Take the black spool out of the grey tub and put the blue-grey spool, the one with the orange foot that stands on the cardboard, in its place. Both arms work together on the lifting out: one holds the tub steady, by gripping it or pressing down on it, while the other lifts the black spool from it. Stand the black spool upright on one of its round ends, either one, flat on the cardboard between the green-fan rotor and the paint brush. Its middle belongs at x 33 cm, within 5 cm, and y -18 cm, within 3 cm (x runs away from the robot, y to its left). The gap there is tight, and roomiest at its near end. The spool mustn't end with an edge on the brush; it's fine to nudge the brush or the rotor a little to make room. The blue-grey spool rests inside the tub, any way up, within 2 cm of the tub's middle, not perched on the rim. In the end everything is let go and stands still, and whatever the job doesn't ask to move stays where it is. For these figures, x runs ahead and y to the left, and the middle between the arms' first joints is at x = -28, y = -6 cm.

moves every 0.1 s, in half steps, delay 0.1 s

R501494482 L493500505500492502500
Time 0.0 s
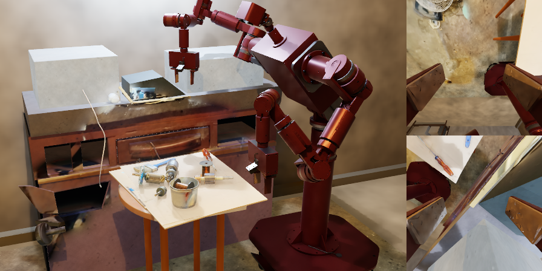C519 R479630797500600501410500544074e493560864 L553674607503600501468501595074e597655599

R505490467 L487500510501484504500
R506478430 L471498523501466510478
R507468398 L458496532502452514478e486500512
R510472379502498500489 L451496540504446516484e486500514
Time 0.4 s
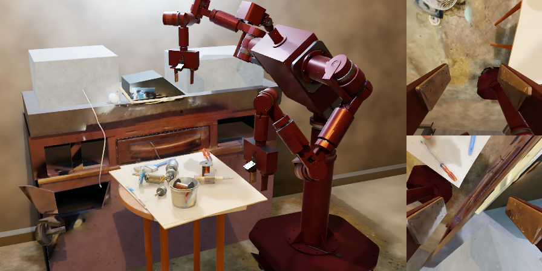C519 R479626785500600500410500545074e490557855 L548674610498600502450497587057e595656603

R511478373502498500489 L449496540506444515490
R513490371502498500479 L446498542508442515500
R513500371502500500482 L446500542510442515500
R511514371500500500477 L446500542513444516500
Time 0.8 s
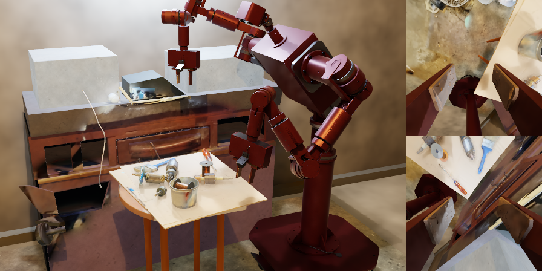C519 R480622758500600500410500544051e484554829 L537672618484599503420485558045e590657609

R511524371498498500482 L448500542513444516500e490512544
R511534373488492502478 L448502542515442516500e493512548
R512544375476486502482 L448504542518444515500
R512554379464480503479 L448504542520446515500
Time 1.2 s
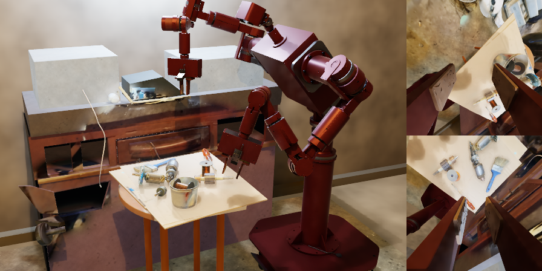C519 R482628730500600493409503541019e483559807 L525671627470595504406470516044e588660620

R511560383458478504483 L448504542522446513500
R511568387456478506500 L448506542524446513500
R508574392458480506500 L448508542524446515500
R509580396461480508500 L448508542526448514500
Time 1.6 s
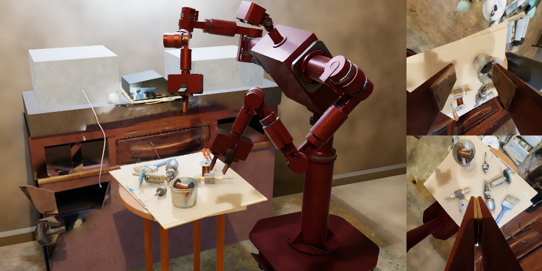C519 R483640705499593462403509524000e480572803 L513672636458590506412461472044e587662633

R511584395459482510500 L448508544528448514500e514508536
R512588401461482510500 L448510542530450514500e516508526
R512592407463484510500 L449512540530452514500
R511596411467488509500 L451520536528460510500
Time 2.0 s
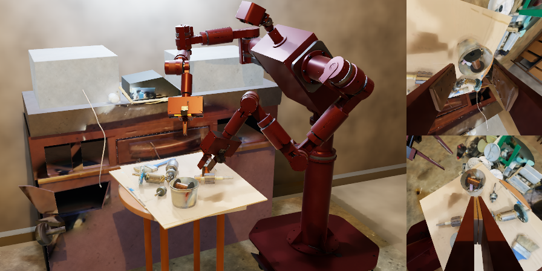C519 R484657683499577436400505508000e480593800 L502673644446584507436464433044e590664642

R511596413469488511500 L452530531522470509500e514506528
R511580440482492505500 L464532517511484504500e510504502
R509564468 L479534505
R508532485 L490522499
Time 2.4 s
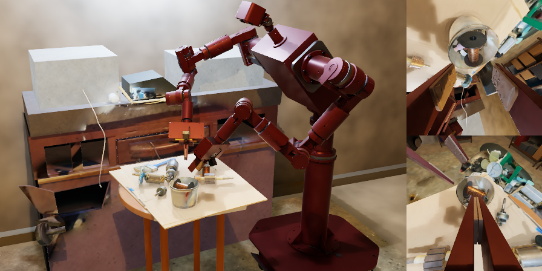C519 R485675668499565424400499500000e485613794 L493678650440580507451471418044e592665647

R508510497 L498508500
R504500499
hold
R504500499
R504500501
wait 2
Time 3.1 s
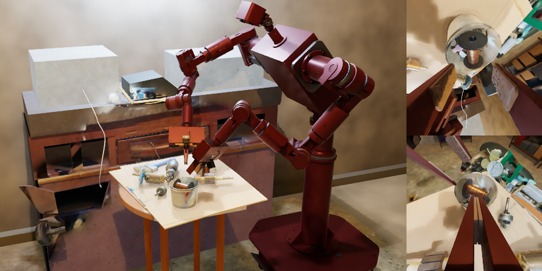C519 R485678667500565424400500501000e487616792 L492679650440580507451471418044e592665647

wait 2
R499510496
R501518494
R501540490
R500556484
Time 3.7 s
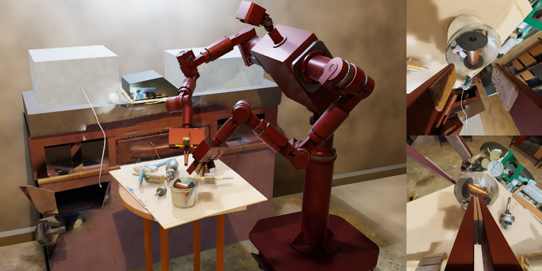C519 R485681666500565424400500500000e488618791 L492680650440580507451471418044e592665647

R502552486
R504538487
R503526491
R501516496
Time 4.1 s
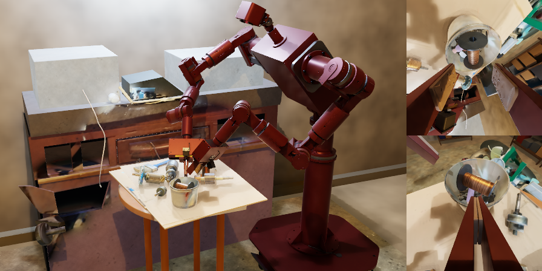C519 R485690663500565424400500500000e493624788 L492680650440580507451471418044e592665647

R500508498
hold
hold
hold
